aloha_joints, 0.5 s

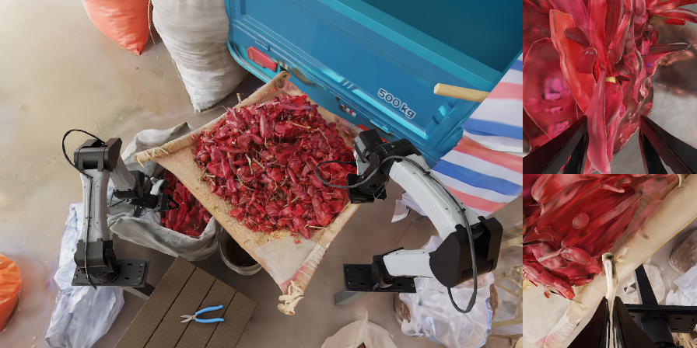R joints 20 76 64 -77 -6 23, 192 -311 623, -1 10 -99, -4 -99 -10, 7. L joints 6 159 61 13 41 9, 321 325 239, 14 -64 -75, -13 -77 63, 48. Camera -193 -25 1428, 50 -1 -87, 2 -100 3
[0.104, 2.779, 1.071, 0.231, 0.714, 0.155, 0.49, 0.358, 1.318, 1.118, -1.348, -0.098, 0.398, 0.07]

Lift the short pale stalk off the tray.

[0.152, 2.693, 1.037, 0.122, 0.710, 0.222, 0.50, 0.436, 1.329, 1.136, -1.291, -0.051, 0.523, 0.04]
